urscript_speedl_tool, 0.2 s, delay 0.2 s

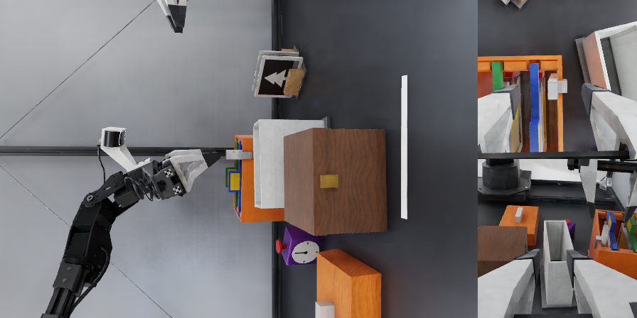R -484 1 191, -1 7 -100, -100 -7 0, 20. L -573 52 -4, 4 91 42, 99 1 -12, 48. Camera 227, -98 17 -2, 17 98 0

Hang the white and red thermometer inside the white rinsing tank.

speedl(in_tool([0.000, 0.000, 0.000, 0.00, 0.00, 0.00]), a=5) # right
rq_move(169) # right
speedl(in_tool([-0.015, 0.003, 0.039, 0.01, -0.03, -0.01]), a=5) # left
rq_move(153) # left
